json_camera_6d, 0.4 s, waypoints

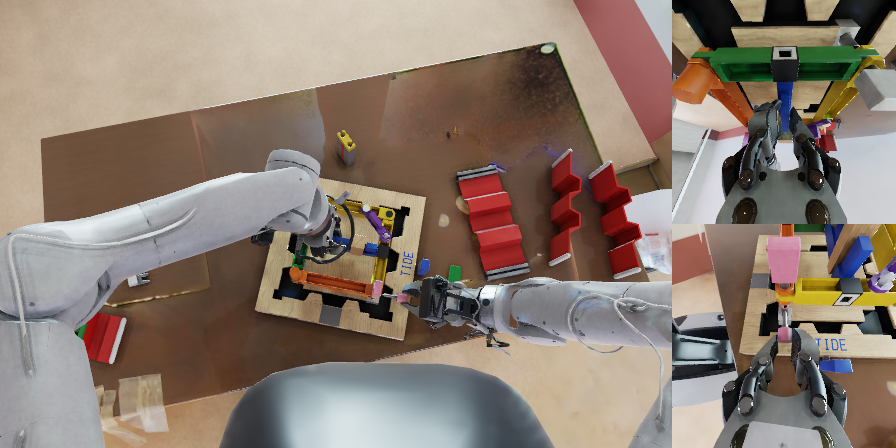R 134 143 943, -86 -1 52, 17 -95 27, 18. L -4 30 922, 26 31 91, 19 -94 27, 10. Camera 1005, 0 -28 -96
{"right": {"position": [0.134, 0.143, 0.943], "rotation": [-0.489, -0.322, -0.811, 0.172, -0.947, 0.272], "gripper": 0.018}, "left": {"position": [-0.004, 0.030, 0.922], "rotation": [-0.947, -0.107, 0.302, 0.192, -0.944, 0.269], "gripper": 0.010}}

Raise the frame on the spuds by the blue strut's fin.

{"right": {"position": [0.132, 0.143, 0.943], "rotation": [-0.503, -0.326, -0.801, 0.174, -0.945, 0.276], "gripper": 0.012}, "left": {"position": [-0.003, 0.028, 0.919], "rotation": [-0.947, -0.104, 0.305, 0.190, -0.945, 0.266], "gripper": 0.000}}
